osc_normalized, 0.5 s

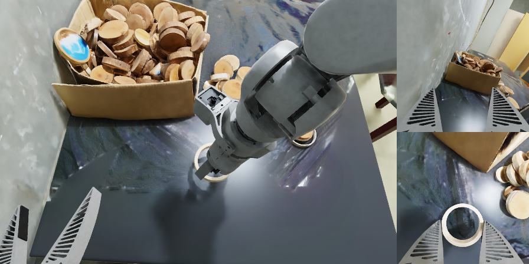R 466 -20 56, 11 9 -99, 63 -78 0, 90. L 363 252 188, 94 -2 -34, 9 -94 32, 119. Camera 288 65 592, 43 -8 -90, -7 -100 6

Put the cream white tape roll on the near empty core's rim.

[0.148, -0.420, 0.017, 0.001, -0.003, -0.065, -0.40, 0.000, 0.000, 0.000, 0.000, 0.000, 0.000, -0.97]
